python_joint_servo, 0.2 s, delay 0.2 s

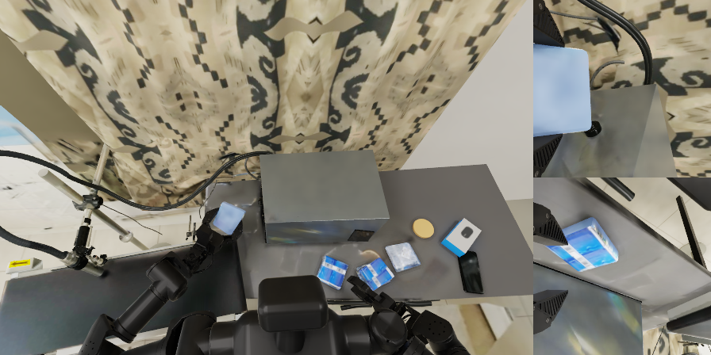R joints 101 -36 -46 -139 59 -24 -7, 170 -279 118, 65 49 -59, 47 35 81, 55. L joints 26 68 6 -140 54 20 12, 450 174 219, 82 -45 -35, -52 -84 -12, 99. Camera 6 36 1298, 49 -1 -87, -7 -100 -2
right.servo_j([1.756, -0.625, -0.800, -2.425, 1.025, -0.427, -0.128])
right.gripper.move(0.055)
left.servo_j([0.454, 1.180, 0.104, -2.437, 0.947, 0.350, 0.209])
left.gripper.move(0.099)

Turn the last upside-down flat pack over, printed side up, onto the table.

right.gripper.move(0.056)
left.servo_j([0.819, 1.208, 0.390, -2.494, 0.584, 0.230, -0.202])
left.gripper.move(0.085)
